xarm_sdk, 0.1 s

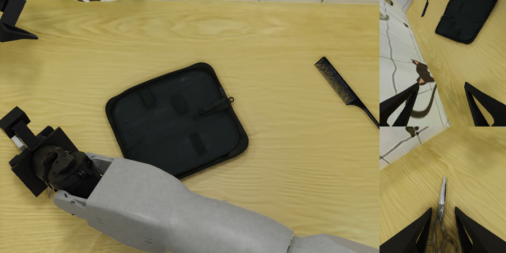R 460 308 13, 42 58 -70, 75 -65 -9, 45. L 668 280 138, 4 -69 -73, -75 46 -47, 89. Camera 161 18 1003, 33 1 -94, 3 -100 0
right.set_servo_cartesian([459.7, 308.3, 13.5, -173.1, -45.2, 44.0])
right.set_gripper_position(422)
left.set_servo_cartesian([667.8, 279.6, 138.4, -147.0, -30.0, -139.3])
left.set_gripper_position(843)

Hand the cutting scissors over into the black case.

right.set_servo_cartesian([459.8, 310.9, 8.4, -173.2, -45.2, 44.3])
right.set_gripper_position(429)
left.set_servo_cartesian([667.8, 279.5, 138.3, -147.0, -30.0, -139.3])
left.set_gripper_position(849)
